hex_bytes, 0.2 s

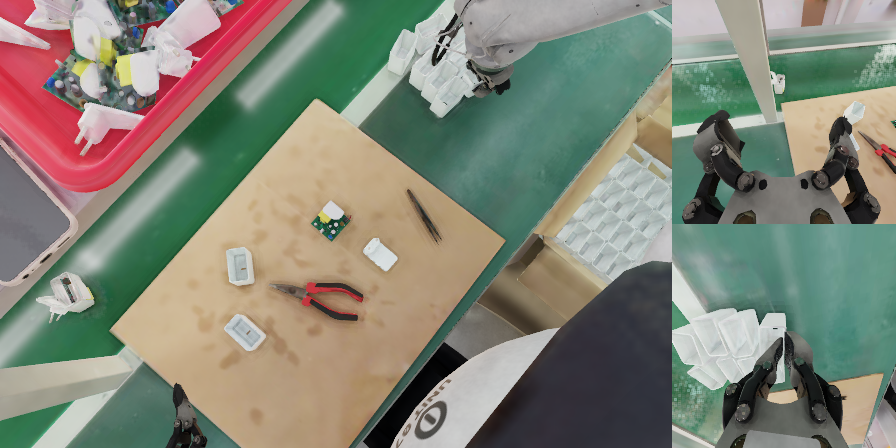R 254 839 417, 21 97 14, 56 0 -83, 1. L -258 714 -110, -64 26 72, 75 0 66, 120. Camera 898, 0 98 20, 100 0 0

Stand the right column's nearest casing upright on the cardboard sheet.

8428006E3800800800FFF800800800800800800000
